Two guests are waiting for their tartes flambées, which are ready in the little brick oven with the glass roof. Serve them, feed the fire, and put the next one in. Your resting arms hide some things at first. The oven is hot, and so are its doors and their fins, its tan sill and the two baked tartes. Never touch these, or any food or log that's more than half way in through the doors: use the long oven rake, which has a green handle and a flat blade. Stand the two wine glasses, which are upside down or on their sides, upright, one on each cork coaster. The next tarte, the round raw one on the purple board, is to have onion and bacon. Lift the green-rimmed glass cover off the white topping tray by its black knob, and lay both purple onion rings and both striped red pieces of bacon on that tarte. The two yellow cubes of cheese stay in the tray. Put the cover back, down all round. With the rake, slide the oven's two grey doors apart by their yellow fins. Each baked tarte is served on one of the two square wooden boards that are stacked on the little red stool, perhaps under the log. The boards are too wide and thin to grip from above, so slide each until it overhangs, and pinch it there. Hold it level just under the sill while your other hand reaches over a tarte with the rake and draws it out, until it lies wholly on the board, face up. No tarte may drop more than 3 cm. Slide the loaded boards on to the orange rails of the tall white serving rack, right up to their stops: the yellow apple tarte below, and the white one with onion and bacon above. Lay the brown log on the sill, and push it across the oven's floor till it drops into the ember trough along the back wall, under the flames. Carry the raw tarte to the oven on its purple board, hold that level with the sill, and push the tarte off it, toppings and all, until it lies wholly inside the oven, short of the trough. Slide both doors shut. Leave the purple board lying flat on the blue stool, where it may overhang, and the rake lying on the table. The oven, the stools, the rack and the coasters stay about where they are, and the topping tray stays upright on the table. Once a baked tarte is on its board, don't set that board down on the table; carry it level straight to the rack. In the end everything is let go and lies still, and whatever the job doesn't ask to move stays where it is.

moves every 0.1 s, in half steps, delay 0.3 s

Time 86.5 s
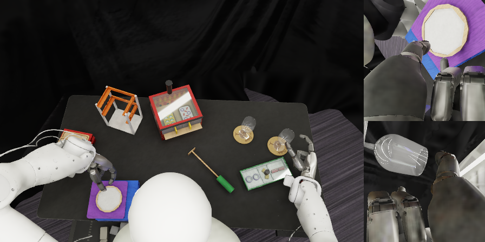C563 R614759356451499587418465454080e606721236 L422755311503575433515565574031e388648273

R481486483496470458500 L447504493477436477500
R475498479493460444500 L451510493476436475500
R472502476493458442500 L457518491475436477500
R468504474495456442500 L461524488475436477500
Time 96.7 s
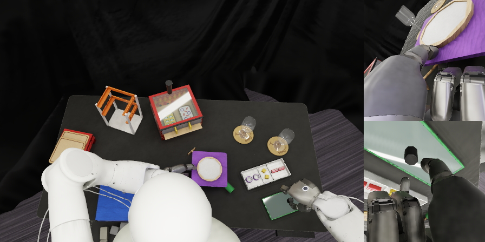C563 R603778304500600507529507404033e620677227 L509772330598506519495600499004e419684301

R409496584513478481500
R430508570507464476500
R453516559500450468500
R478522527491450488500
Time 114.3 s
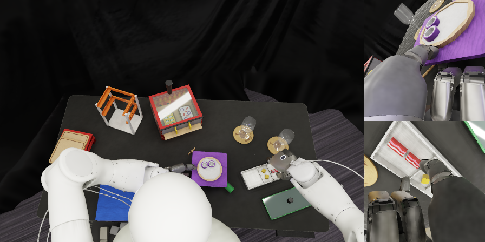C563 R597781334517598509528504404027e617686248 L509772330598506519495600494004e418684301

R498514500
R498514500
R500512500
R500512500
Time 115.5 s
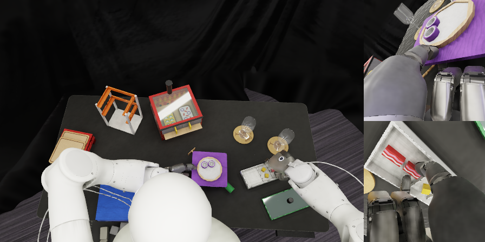C563 R596787335516598510528505404017e616688251 L509772330598506519495600494004e418684301

R502508492
R502508492
R502504496
R500500500
R502500494
R503502490
R502508492
R502510496
R500504500
hold
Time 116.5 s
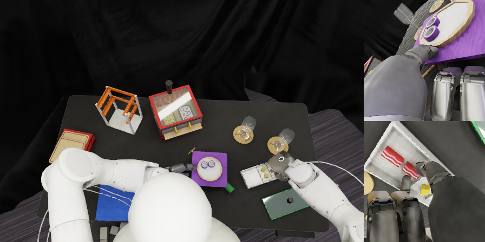C563 R597788334517598509528504404017e616688251 L509772330598506519495600494004e418684301

R500504498
R500504498
R502502498
R502502496
R500504496
R500504496
R500502498500500500483
R500500500500500500483
R500500502500500500494
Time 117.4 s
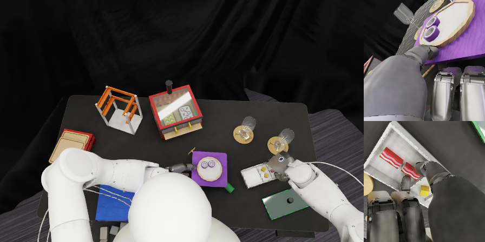C563 R597788335517598509528504404017e616688252 L509772330598506519495600494004e418684301

R500500500500500500494
R500500500500500500494
hold
R500486500
R500472500
R500466500
R500468500
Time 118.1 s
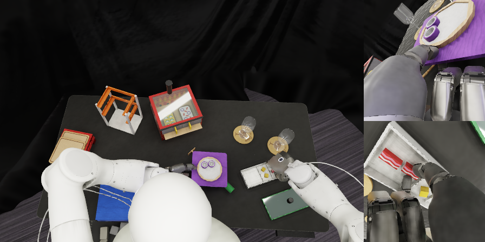C563 R597788334517598509528504404010e616688251 L509772330598506519495600494004e418684301

R502482500
R502496500
hold
hold
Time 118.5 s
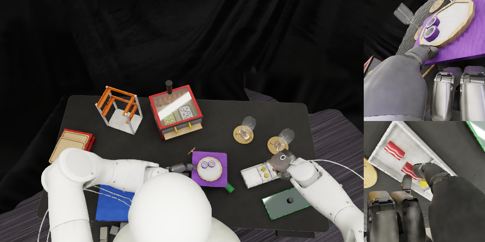C563 R597782334517598509528504404010e617686248 L509772330598506519495600494004e418684301

R484492497
R470486494500498500494
R439472490498494500494
R411460483496492500494
R395454482498492500494
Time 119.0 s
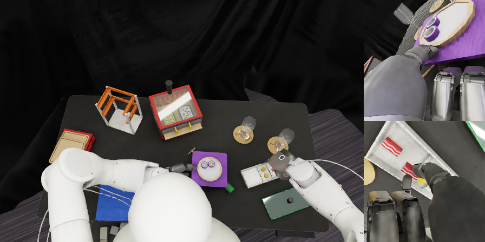C563 R594781334517598509528504404010e617686248 L509772330598506519495600494004e418684301

R387452481498492500494
R383456481498492500494
R381458483498492500494
R379462485500492500494
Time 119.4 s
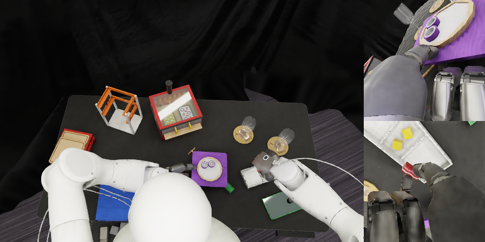C563 R574772330516598507534502406010e617685248 L509772330598506519495600494004e418684301

R379466485502492500494
R379470487502492502494
R377474489504492502494
R395482492504494500494
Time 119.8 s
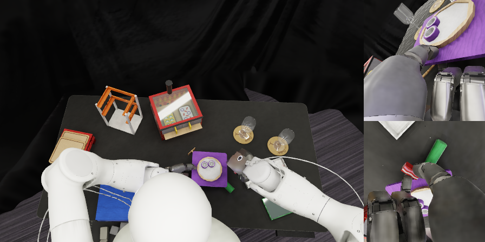C563 R548763326516598508539501408010e614684257 L509772330598506519495600494004e418684301

R418490495502494498494
R454516497
R482542499
R494540498
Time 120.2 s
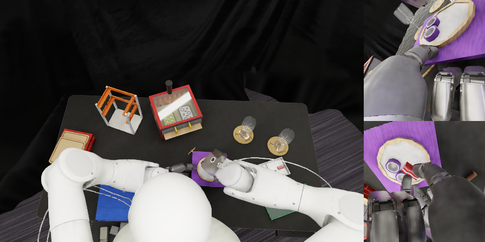C563 R524758324515598511543504410010e607686270 L509772330598506519495600494004e418684301

R498528498
R500512500
Re502510496
Re502510496
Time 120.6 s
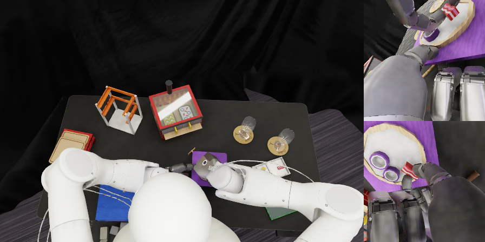C563 R520765324515598511544503410010e603689275 L509772330598506519495600494004e418684301

hold
hold
hold
hold
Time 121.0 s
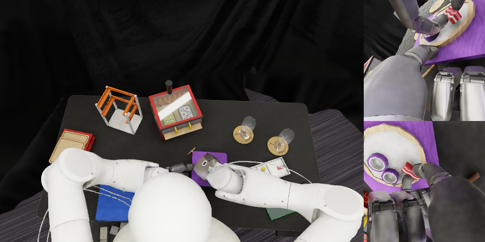C563 R520766324515598511544503410010e602690275 L509772330598506519495600494004e418684301

hold
R500500500500500500514
R500500500500500500511
R500500500500500500505
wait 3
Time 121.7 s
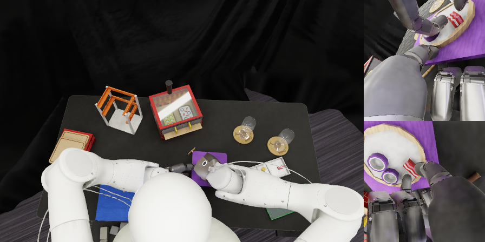C563 R520766324515598511544503410015e603690275 L509772330598506519495600494004e418684301

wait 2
R500484500
R500466500
R512466503500498500500
R522472505502496500500
R559492511502492500500
